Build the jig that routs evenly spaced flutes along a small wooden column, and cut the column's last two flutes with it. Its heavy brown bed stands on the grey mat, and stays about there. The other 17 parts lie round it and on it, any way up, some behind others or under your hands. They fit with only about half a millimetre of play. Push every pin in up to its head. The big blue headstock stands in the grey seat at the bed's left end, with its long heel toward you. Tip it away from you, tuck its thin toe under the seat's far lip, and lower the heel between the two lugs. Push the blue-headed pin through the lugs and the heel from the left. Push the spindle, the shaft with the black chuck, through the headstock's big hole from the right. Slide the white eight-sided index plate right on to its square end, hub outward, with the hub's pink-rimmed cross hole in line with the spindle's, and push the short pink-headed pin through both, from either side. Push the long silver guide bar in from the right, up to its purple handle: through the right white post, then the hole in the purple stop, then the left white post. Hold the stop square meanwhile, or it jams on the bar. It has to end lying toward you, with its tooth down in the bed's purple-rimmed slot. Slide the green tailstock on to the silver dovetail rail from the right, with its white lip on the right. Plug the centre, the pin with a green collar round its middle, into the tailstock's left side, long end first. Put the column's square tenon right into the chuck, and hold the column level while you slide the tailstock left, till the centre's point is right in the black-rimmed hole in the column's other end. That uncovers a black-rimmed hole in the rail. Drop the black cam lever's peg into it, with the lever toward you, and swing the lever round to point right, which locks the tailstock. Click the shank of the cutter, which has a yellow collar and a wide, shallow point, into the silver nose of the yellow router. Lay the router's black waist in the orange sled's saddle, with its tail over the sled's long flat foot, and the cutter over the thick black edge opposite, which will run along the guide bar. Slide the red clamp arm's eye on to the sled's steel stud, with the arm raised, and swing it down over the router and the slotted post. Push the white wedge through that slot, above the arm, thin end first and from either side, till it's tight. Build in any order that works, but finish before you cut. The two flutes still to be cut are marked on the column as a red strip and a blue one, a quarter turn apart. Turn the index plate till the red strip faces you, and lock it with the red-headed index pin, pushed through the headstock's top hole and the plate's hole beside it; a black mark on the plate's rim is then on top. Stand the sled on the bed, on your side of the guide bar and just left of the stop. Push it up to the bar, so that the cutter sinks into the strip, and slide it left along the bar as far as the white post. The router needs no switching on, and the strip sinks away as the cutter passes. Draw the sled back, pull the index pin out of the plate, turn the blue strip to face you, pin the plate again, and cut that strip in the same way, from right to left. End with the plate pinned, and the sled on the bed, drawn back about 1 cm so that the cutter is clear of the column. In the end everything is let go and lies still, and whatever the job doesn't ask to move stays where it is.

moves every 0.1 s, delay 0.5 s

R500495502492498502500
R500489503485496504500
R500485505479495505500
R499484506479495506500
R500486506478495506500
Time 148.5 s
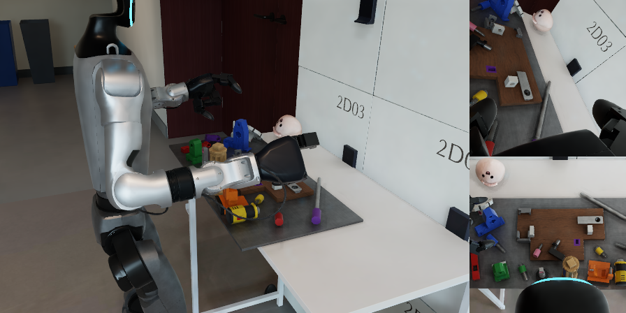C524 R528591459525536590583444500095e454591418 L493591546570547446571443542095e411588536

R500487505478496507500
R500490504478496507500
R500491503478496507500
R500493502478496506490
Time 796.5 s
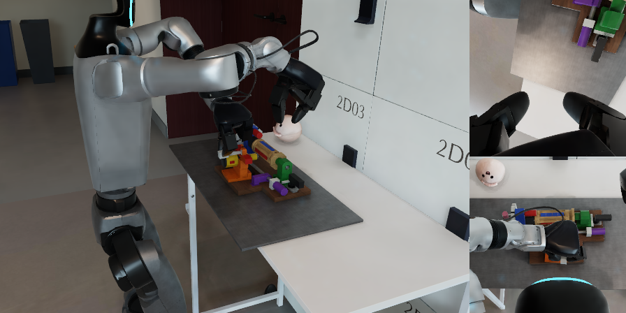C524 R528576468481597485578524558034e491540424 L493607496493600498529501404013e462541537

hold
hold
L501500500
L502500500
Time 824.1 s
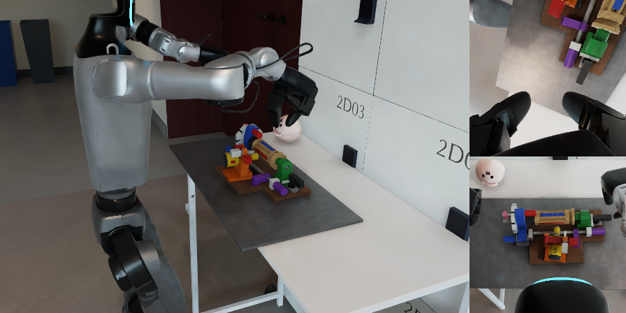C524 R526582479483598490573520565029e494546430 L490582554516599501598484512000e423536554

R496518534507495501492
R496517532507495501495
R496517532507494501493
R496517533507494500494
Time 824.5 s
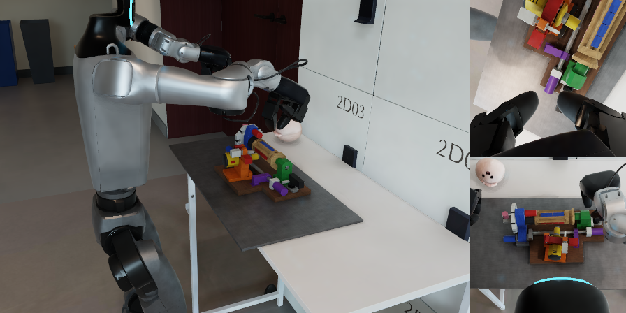C524 R524590493482598498568514572016e496552438 L490582554516599501598484512000e423536554

R495515530506494500500
R497513525505496500500
R498511521505496500500
R497510520504496500500
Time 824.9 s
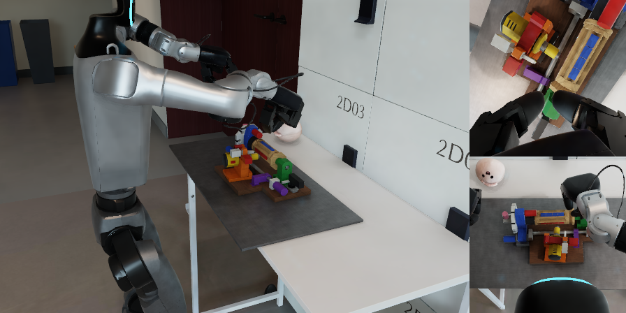C524 R522595503481598504564509577005e496557445 L490582554516599501598484512000e423536554

R498509516503497500500
R498507513503497500500
R499505508
R498504507
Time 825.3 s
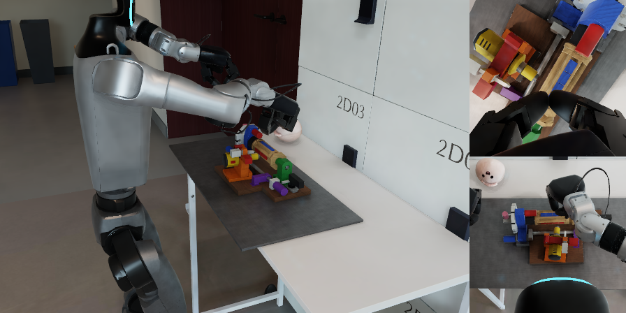C524 R521601513480598510559504581000e494562452 L490582554516599501598484512000e423536554

R496505507
R495506507
R496507506
R496507506
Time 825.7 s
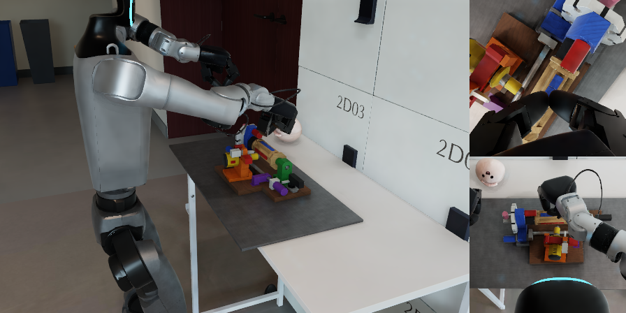C524 R521604519480597513557500582000e492564456 L490582554516599501598484512000e423536554

R496506505
R497504503
R497502502
R497502501
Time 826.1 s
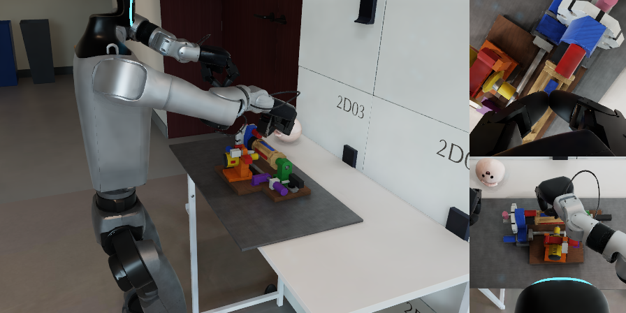C524 R520605521480597514557500582000e491565458 L490582554516599501598484512000e423536554

R496502501
R496501501
R497501501
R498501501
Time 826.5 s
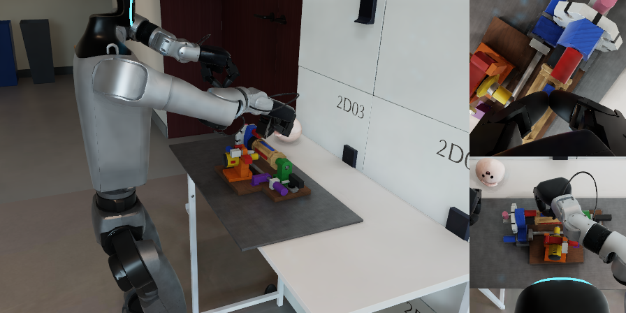C524 R520606521480597514557500582000e491565459 L490582554516599501598484512000e423536554

hold
hold
hold
hold
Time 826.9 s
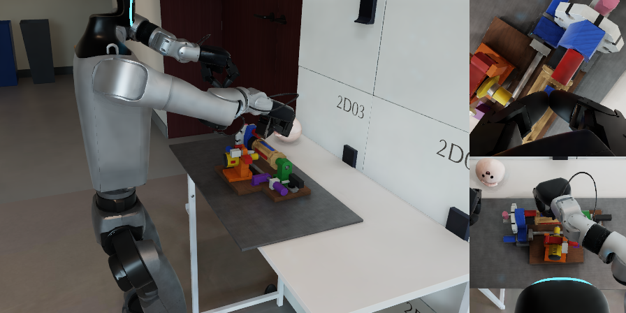C524 R519607522480597514556500583000e491565460 L490582554516599501598484512000e423536554

R499499502
R498499504
R498499505
R499500505501500500500
R498500505
R497499506
R497499505
R497499504
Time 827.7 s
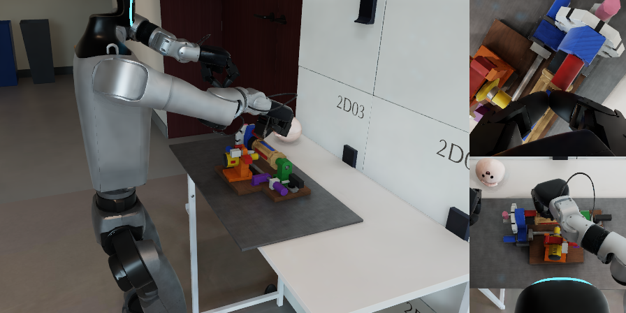C524 R519607523480597513556500583000e490566460 L490582554516599501598484512000e423536554

R497499504
R497499503
R497499503
R496498504
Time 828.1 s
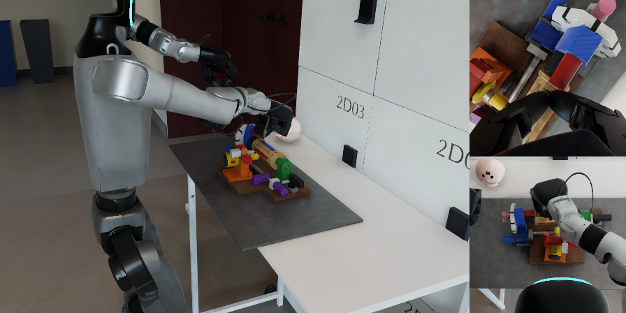C524 R519607523481597514556500583000e490566461 L490582554516599501598484512000e423536554

R497498503
R497499503
R497499502
R497499502
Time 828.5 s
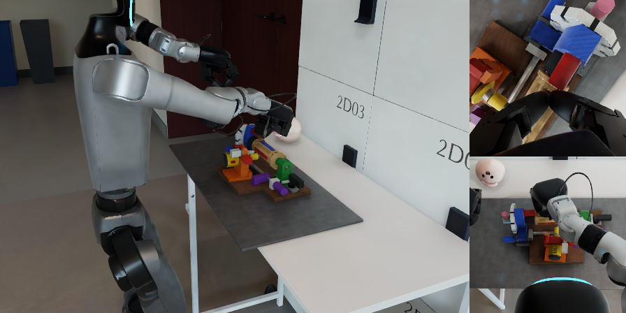C524 R519607524481597514557500582000e490565462 L490582554516599501598484512000e423536554

R498499502
R498499502
R498499502
R498499502
R498499502
R498499502
R499499502
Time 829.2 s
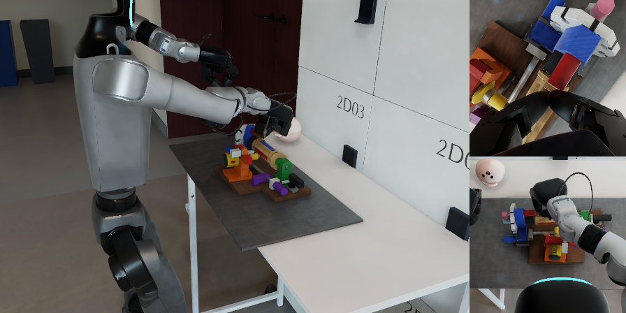C524 R519607524481597514557500582000e490565461 L490582554516599501598484512000e423536554

R498499502
R499499502
R499499501
R499499501
R499499502
R501490495500499500514
R504480488500498499507
R497473487499495495516
R498474483497496491514
R495484481496494486519
R493494480496492483515
R492500479496492482518
R492501480497492481515
R493502480497492481518
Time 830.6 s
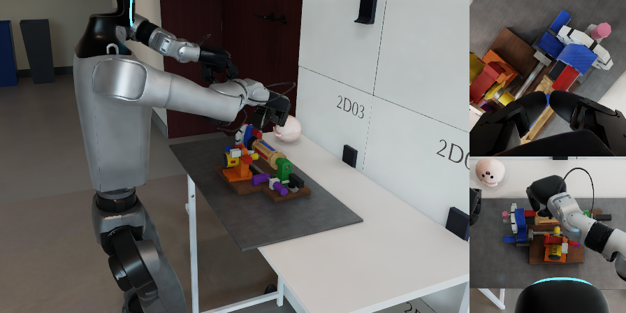C524 R516599523481597514548497587004e492563458 L490582554516599501598484512000e423536554

R493503480497492481515
R494503480497492481518
R494502481498491481515
R494501482498491481518
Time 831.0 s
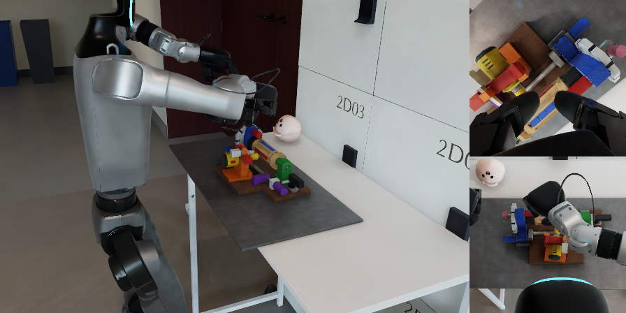C524 R509595520496599510533492594016e495560451 L490582554516599501598484512000e423536554

R494501482498491481515
R494501482499492481517
R494502482499492481514
R493503482499491481518
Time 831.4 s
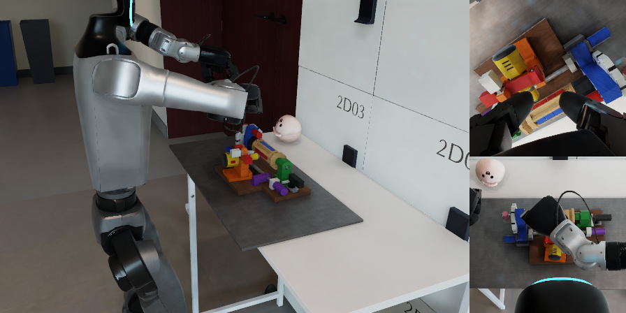C524 R502596515514599508514490599027e495559447 L490582554516599501598484512000e423536554

R493503482499491481515
R494507483499492482518
R494510484500492482515
R498515488500496488512
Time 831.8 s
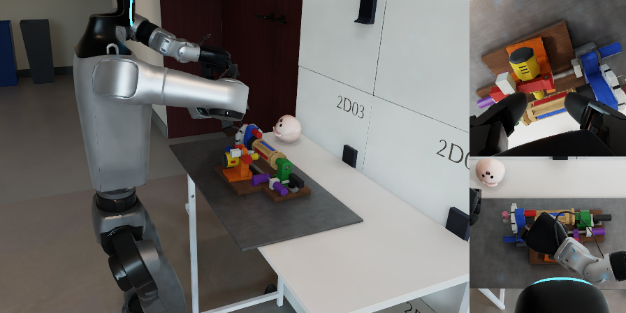C524 R495596511532594511494491599039e496557445 L490582554516599501598484512000e423536554

R504516490501500493509
R508516493501503496508
R510513494501504497507
R509511495501504497506
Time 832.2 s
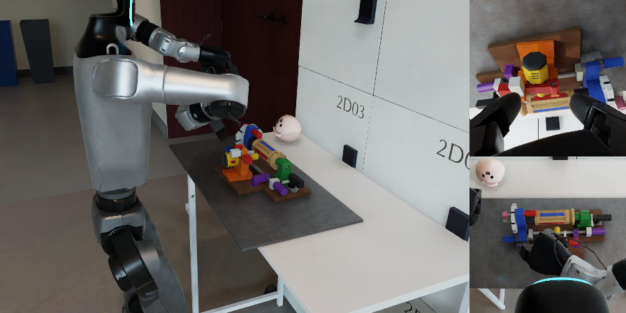C524 R488598507550585516474497596052e496556445 L490582554516599501598484512000e423536554

R509510494501504497505
R508510494502504498505
R509510494502504498505
R509509494501504498505
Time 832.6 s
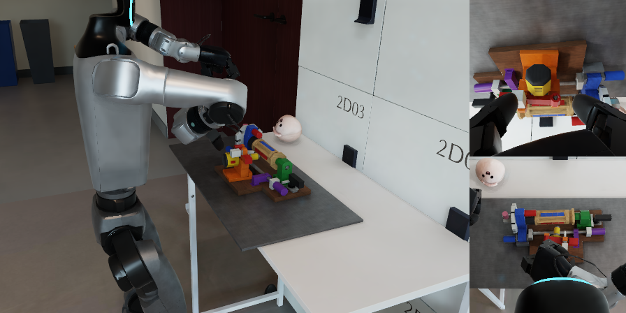C524 R487602505554582519469499595056e495559447 L490582554516599501598484512000e423536554

R509505495501504498505
R509503494501504498505
R508502494501505499505
R508502494501505499505
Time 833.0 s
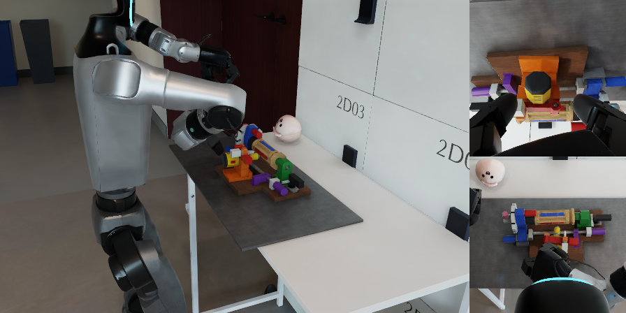C524 R486606505555581519468499595056e495561447 L490582554516599501598484512000e423536554

R509502494501505499505
R509502494501504499505
R507501496501503499505
R504501498500502500505
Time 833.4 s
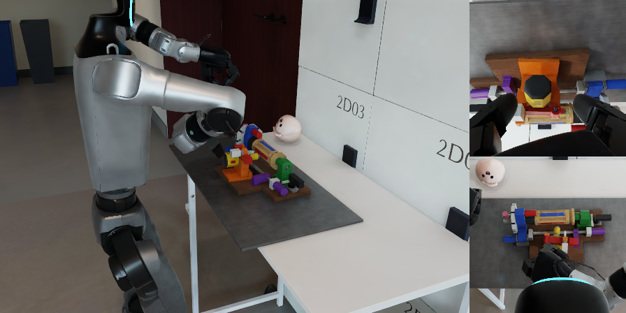C524 R486607505556581520468499595056e495562447 L490582554516599501598484512000e423536554

R502500499500501500505
R501501499500501500505
R501501499500501500505
R501500500500501500505
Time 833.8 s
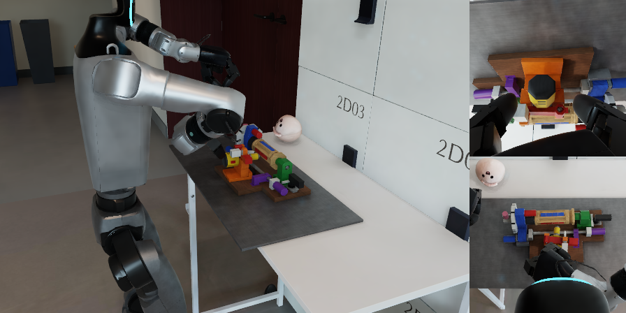C524 R488607504557580519470499595056e495563446 L490582554516599501598484512000e423536554

R500499500500500500505
R500500500500500500505
R503506502500500500505
R506511503500500500505
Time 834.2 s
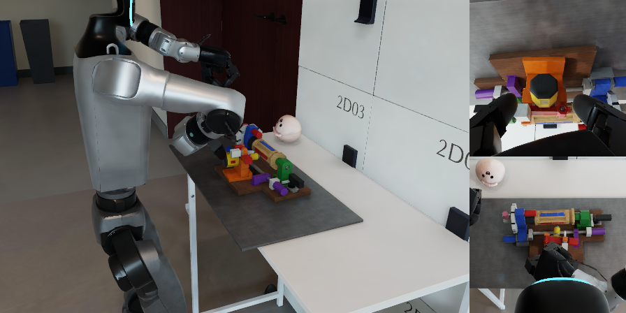C524 R488607504557580518471499596056e495563446 L490582554516599501598484512000e423536554

R507512502499500500505
R507509502500501501505
R506508502500501501505
R506508502500501501505
R505506502500501500505
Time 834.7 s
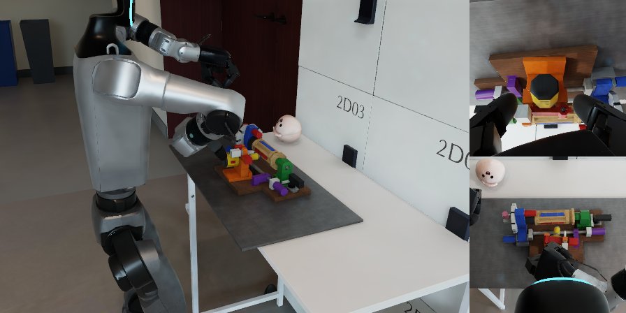C524 R489608504557580518471499596056e494563446 L490582554516599501598484512000e423536554

R505506502500500500505
R505506502500500501505
R505507501500501501505
R505505500500501501505
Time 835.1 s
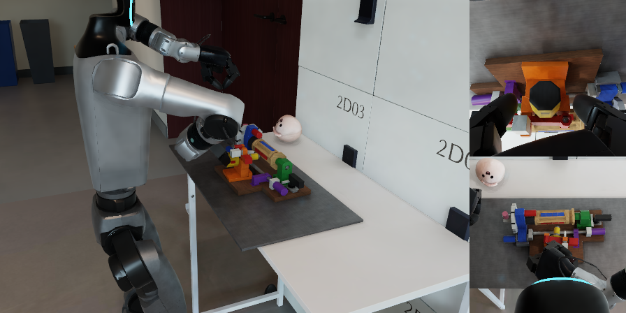C524 R491612504557580518472499596056e494565445 L490582554516599501598484512000e423536554

R503503500500501500488
R502501501500501501488
R501501500499501501492
R501501500499501501495
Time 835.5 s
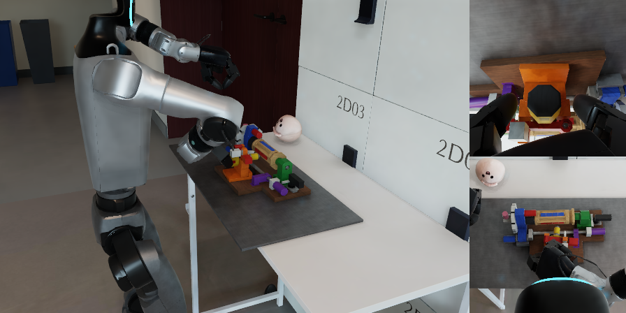C524 R493614505557580519471499596056e493566445 L490582554516599501598484512000e423536554

hold
hold
hold
R500499500500500500460
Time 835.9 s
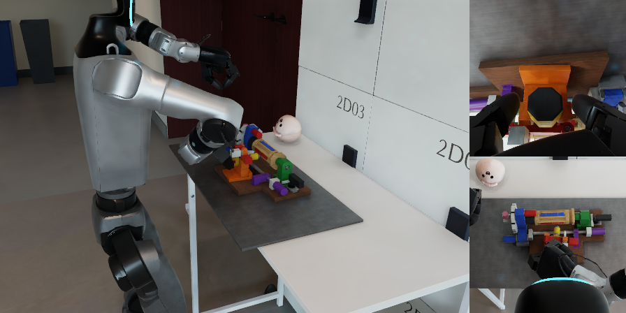C524 R493615505557580518471499596050e493567445 L490582554516599501598484512000e423536554

R500499500500500500460
R500499501500500500462
R500499501501500500471
R500499501501500500471
